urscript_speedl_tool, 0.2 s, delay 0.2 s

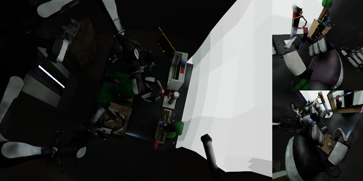R -75 1011 117, 82 57 -8, -18 13 -97, 26, tips 19 98 73, 20 47 77, 16 74 8, 35 72 0, 52 73 -14. L 111 1029 266, 86 45 -24, -26 -2 -97, 23, tips 33 -93 68, 30 -43 69, 21 -72 11, 36 -69 -3, 50 -67 -14. Camera 1162, 0 97 26, 100 0 0

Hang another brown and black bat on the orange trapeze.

speedl(in_tool([0.000, 0.000, 0.000, 0.00, 0.00, 0.00]), a=5) # right
rq_move(169) # right
set_thumb([0.000, 0.000, 0.000]) # right
set_index([0.000, 0.000, 0.000]) # right
set_middle([0.000, 0.000, 0.000]) # right
set_ring([0.000, 0.000, 0.000]) # right
set_little([0.000, 0.000, 0.000]) # right
speedl(in_tool([-0.005, 0.004, 0.011, 0.04, 0.05, 0.04]), a=5) # left
rq_move(255) # left
set_thumb([0.000, 0.000, 0.000]) # left
set_index([0.000, 0.000, 0.000]) # left
set_middle([0.000, 0.000, 0.000]) # left
set_ring([0.000, 0.000, 0.000]) # left
set_little([0.000, 0.000, 0.000]) # left
